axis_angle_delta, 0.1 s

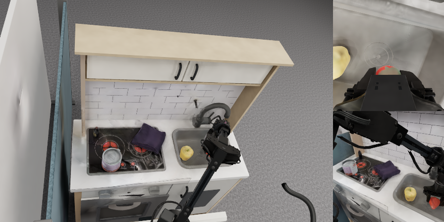R 290 -238 54, 0 1 -100, 18 -98 -1, 37. Camera -191 261 948, 58 -31 -76, -21 -95 22

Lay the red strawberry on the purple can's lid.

position: 0.0 0.6 3.0; rotation: -0.24 -0.71 0.66 0.7; gripper: 0.0
